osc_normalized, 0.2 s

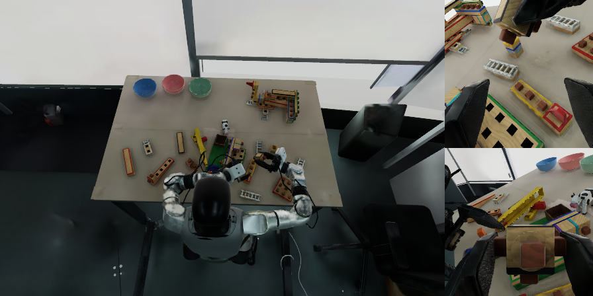R 311 -179 168, 43 90 -8, 84 -43 -33, 53. L 271 -123 145, 56 -76 -32, -82 -49 -29, 64. Camera -180 -18 1139, 48 0 -88, 4 -100 2

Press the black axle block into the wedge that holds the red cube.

[0.015, 0.154, -0.044, 0.030, 0.103, 0.078, 0.68, -0.007, 0.173, -0.039, 0.026, -0.217, -0.015, -0.59]
